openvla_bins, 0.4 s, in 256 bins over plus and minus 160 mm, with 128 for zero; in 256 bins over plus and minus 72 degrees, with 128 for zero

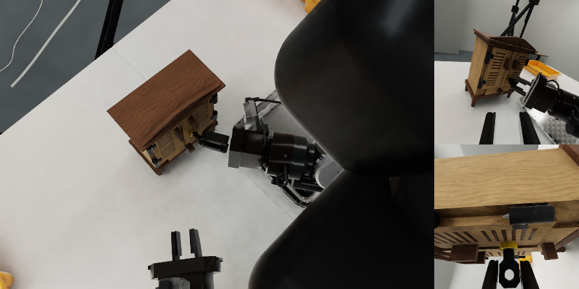R -20 -11 815, -98 -18 9, 1 40 92, 21. L -56 160 686, -14 -96 23, 93 -20 -30, 23. Camera 884, 0 -34 -94

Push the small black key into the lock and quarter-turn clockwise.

128 128 128 128 128 128 215 128 128 128 128 128 128 137
